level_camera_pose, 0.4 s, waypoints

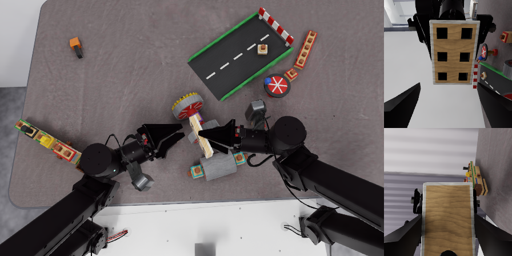R 27 559 151, -100 2 10, 3 100 6, 63. L -32 554 163, 90 -5 44, 4 100 4, 75. Camera 765, 0 95 30, 100 0 0
R507640288400502510503600506063 L492638291590495544504600504075

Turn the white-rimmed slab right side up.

R499642291401512509514597521022 L477641301577507564516595472076
